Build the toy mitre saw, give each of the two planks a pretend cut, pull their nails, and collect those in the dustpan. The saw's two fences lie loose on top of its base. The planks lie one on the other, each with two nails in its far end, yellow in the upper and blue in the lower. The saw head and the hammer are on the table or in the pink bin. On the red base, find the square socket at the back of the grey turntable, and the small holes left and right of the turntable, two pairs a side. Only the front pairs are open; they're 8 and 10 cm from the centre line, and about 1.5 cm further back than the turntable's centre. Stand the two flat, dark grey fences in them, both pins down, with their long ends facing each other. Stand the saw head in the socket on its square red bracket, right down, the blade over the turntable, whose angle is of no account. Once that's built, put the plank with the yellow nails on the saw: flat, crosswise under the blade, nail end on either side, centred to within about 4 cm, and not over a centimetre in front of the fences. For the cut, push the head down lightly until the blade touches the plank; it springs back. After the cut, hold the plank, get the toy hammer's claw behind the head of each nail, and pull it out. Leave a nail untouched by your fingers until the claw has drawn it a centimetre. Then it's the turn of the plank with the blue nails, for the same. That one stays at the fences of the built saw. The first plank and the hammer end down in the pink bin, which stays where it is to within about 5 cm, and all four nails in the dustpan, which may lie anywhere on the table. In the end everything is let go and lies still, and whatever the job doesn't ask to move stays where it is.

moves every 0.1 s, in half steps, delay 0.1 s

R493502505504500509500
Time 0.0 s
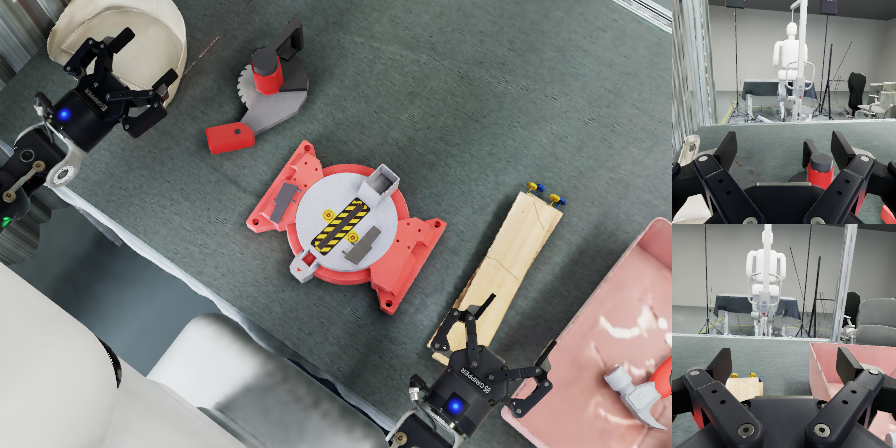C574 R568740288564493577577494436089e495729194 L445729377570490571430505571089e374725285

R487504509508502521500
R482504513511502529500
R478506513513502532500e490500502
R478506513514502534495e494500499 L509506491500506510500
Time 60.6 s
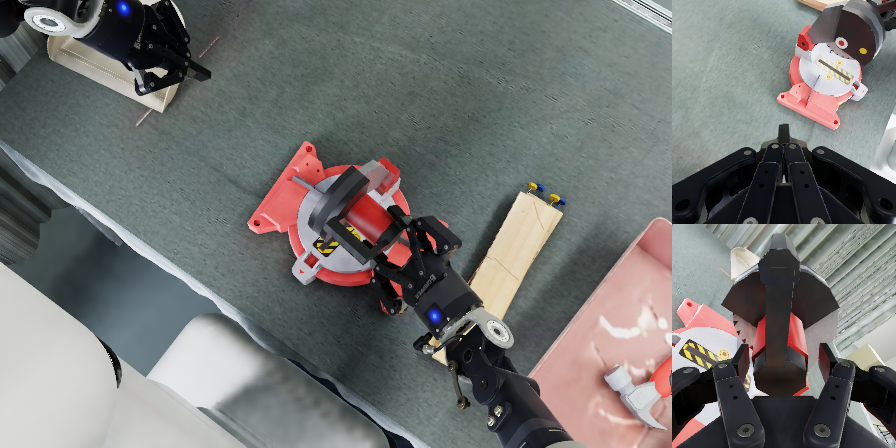C574 R520744318442518579549430552063e561688227 L465718359560580494507502600000e371673337

R535490453498502501500
R533496457492508503500
R528500460489512505500
R521506468485518506500
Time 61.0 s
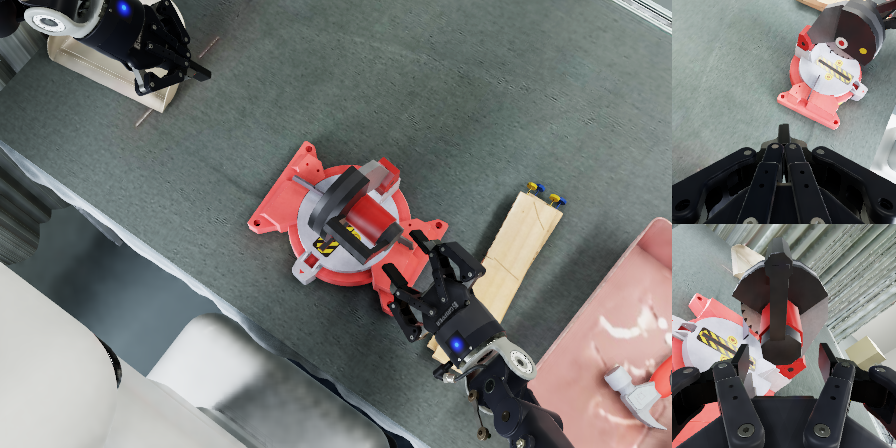C574 R527742309445519581553433552063e564685219 L465718359560580494507502600000e371673337

R516514474480522509500
R512516475476524512500
R511516478476526512500
R511514478478526511505
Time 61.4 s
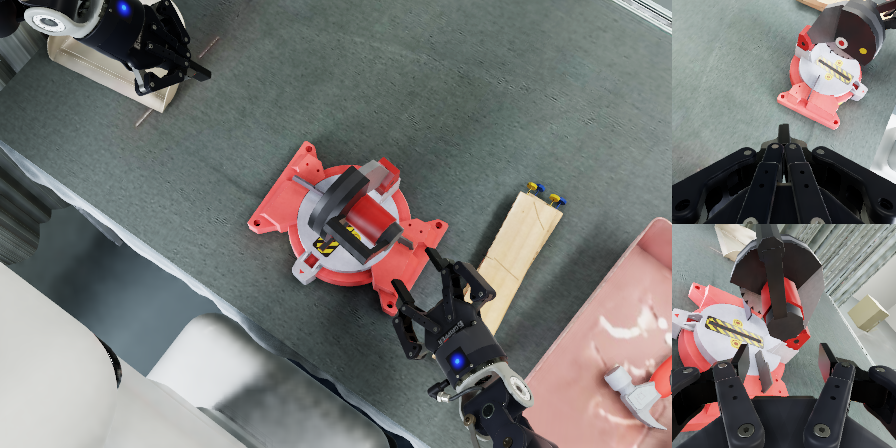C574 R531745304458529586566444551063e565682212 L465718359560580494507502600000e371673337

R511514478478526511500
R512514479476526512500
R511514480476526512500
R511514480478528511500
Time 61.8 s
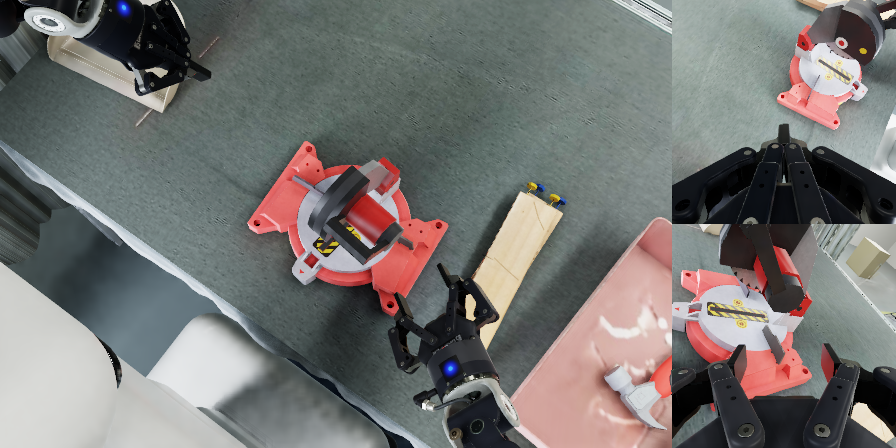C574 R534748300473542587580459545067e566681208 L465718359560580494507502600000e371673337

R511514478478528511500
R511514478478526511505
R511514480478526511505
R511514480478526511505
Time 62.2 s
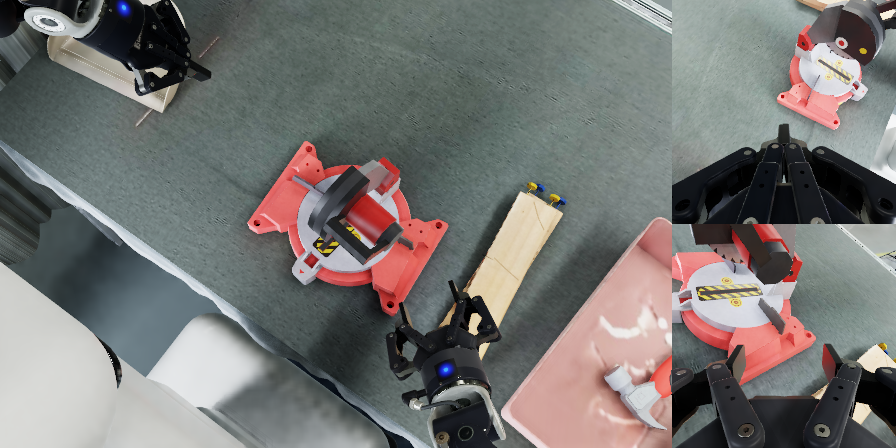C574 R537752296487555583590472532070e566680205 L465718359560580494507502600000e371673337

R511514480478526511500
R511514480478526511500
R511514480478526511500
R511514480478528511500
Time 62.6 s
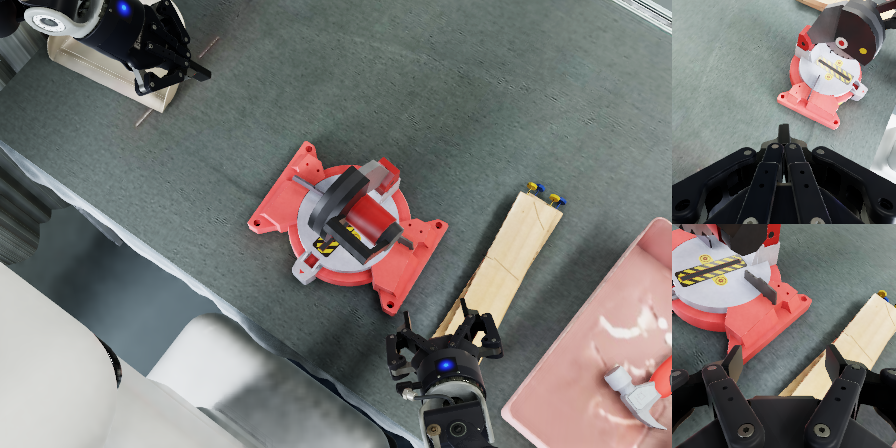C574 R540755291499568573597484517073e566680205 L465718359560580494507502600000e371673337

R507512483478526511500
R505512482479524512505
R507512483479526512505
R508512484478526511500
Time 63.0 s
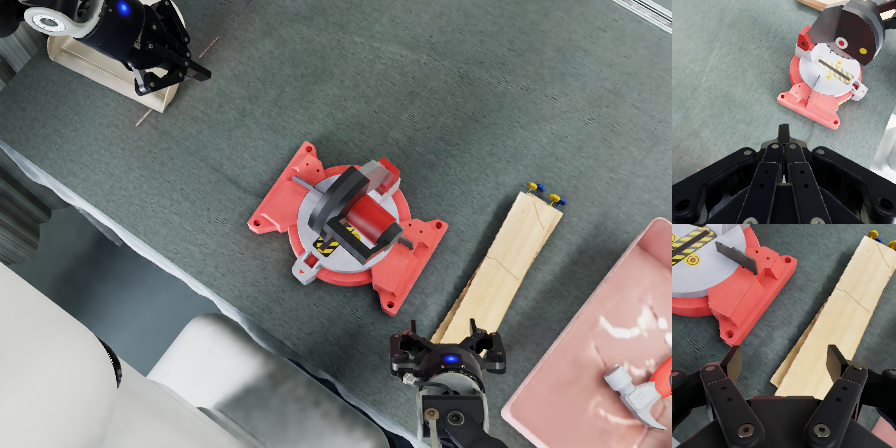C574 R543759286507580559600494498076e566680206 L465718359560580494507502600000e371673337

R507512485478526511500
R508512487478526511500
R510512486480526509500
R512512486480526509500e494516509
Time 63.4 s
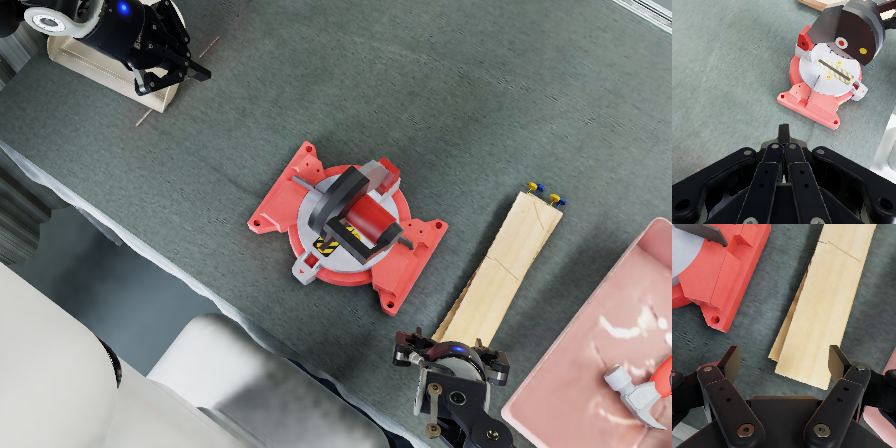C574 R545762281510590542597500478078e566681209 L465718359560580494507502600000e371673337

R510512486480524509500e494516509
R503510490487516506500
R504508495491512504500
R506508491489514505500
